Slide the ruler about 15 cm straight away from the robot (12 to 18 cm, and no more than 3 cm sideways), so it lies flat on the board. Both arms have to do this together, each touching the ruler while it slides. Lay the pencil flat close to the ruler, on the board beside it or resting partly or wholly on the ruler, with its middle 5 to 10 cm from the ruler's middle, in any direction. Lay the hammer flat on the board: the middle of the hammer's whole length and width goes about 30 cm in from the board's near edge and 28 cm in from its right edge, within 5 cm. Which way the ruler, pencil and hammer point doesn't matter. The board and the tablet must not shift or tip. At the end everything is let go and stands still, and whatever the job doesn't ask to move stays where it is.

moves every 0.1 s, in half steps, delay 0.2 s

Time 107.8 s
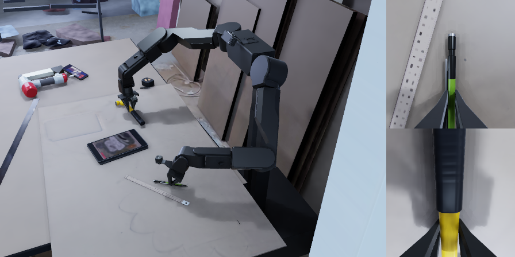C534 R416798733508599488414501449023e460698757 L478799585464593508524501597009e573749568

hold
R498498499500500500530 L500500500500500500526
R498498499500500500530 L500500500500500500526
R500498500500500500526 L500500500500500500521
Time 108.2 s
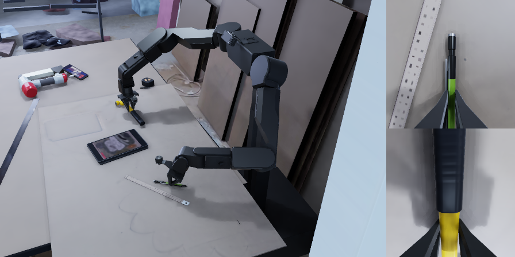C534 R416798733508599488414501449025e460698757 L478799585464593508524501597013e573749568

R502502501500500500506
R504502501
R504504500
R504504501
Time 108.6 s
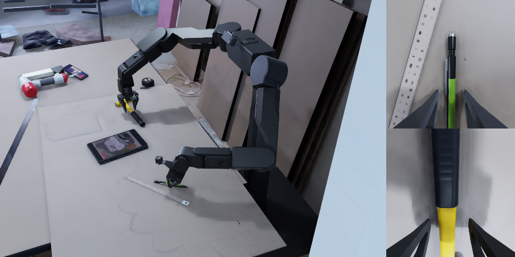C534 R415797733508599487414500449051e460696758 L478799585464593508524501597033e573749568

R503482503 L499480502
R504462501 L500460500
R500424500498500499509 L496420500500502504527
R497398501496502500509 L491388507500504506527
R494400498497500503505 L487386506498504510515
R500416496 L486402508498504510500e492456469
